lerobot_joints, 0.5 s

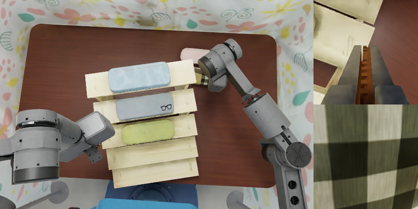R joints -156 -98 31 88 -91 -48, 510 -204 39, 3 -4 -100, -100 5 -4, 61. L joints -71 73 -89 -143 100 67, 234 153 274, -11 -8 -99, -56 83 -1, 0. Camera 234 -10 940, 17 1 -98, 6 -100 0
{"right_j1.pos": -156.1, "right_j2.pos": -97.8, "right_j3.pos": 30.6, "right_j4.pos": 87.5, "right_j5.pos": -90.5, "right_j6.pos": -48.3, "right_grip.pos": 89, "left_j1.pos": -70.8, "left_j2.pos": 72.7, "left_j3.pos": -88.8, "left_j4.pos": -143.3, "left_j5.pos": 100.1, "left_j6.pos": 67.4, "left_grip.pos": 0}

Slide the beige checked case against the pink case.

{"right_j1.pos": -156.2, "right_j2.pos": -99.2, "right_j3.pos": 28.4, "right_j4.pos": 87.1, "right_j5.pos": -89.8, "right_j6.pos": -48.9, "right_grip.pos": 81, "left_j1.pos": -70.8, "left_j2.pos": 72.7, "left_j3.pos": -88.8, "left_j4.pos": -143.3, "left_j5.pos": 100.1, "left_j6.pos": 67.4, "left_grip.pos": 0}
